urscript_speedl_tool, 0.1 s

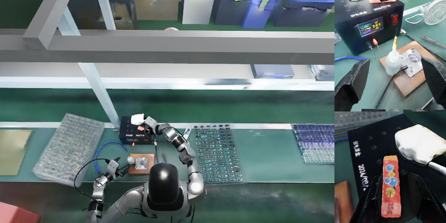R -129 1053 481, -80 54 28, 38 9 92, 31. L -230 1055 274, 52 41 75, 82 -2 -57, 69. Camera 1186, 1 87 50, 100 -1 0

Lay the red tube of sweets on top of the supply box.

speedl(in_tool([-0.003, 0.009, -0.005, 0.00, 0.00, 0.00]), a=5) # right
rq_move(157) # right
speedl(in_tool([0.000, 0.000, 0.000, 0.00, 0.00, 0.00]), a=5) # left
rq_move(36) # left
